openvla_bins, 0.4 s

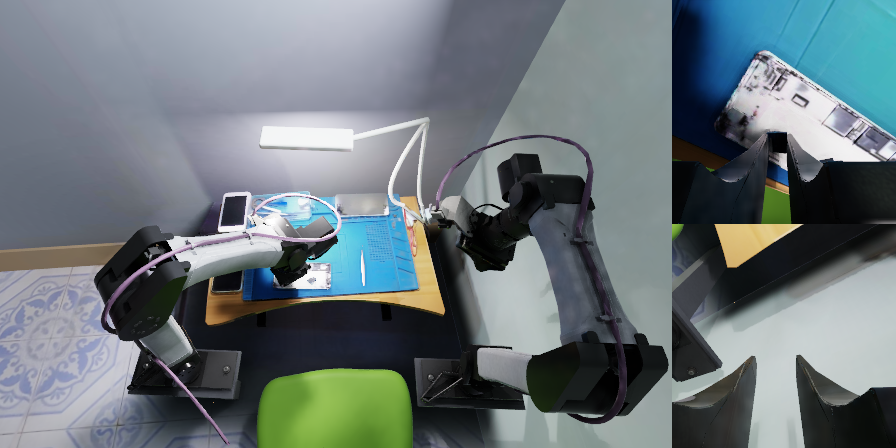R 295 75 726, -25 41 88, 41 -78 47, 27. L -115 124 866, -24 15 96, 84 -46 28, 13. Camera 845, 1 -50 -87

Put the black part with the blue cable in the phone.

128 128 128 128 128 128 83 127 128 133 128 128 128 0
